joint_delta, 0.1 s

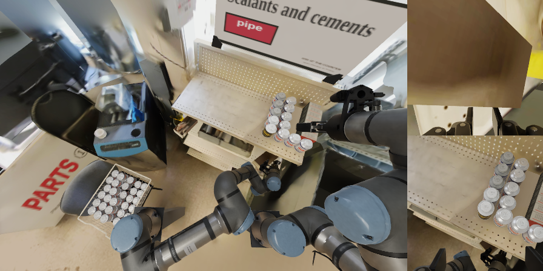R joints -71 -53 -113 -78 82 15, 368 -359 409, 47 1 -88, 2 -100 0, 88. L joints -151 -182 -48 2 109 -111, 401 -524 -272, 59 -39 -71, 59 -39 71, 25. Camera 120 2 874, 41 2 -91, 3 -100 -1

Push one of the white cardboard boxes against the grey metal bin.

L496488533447564418501
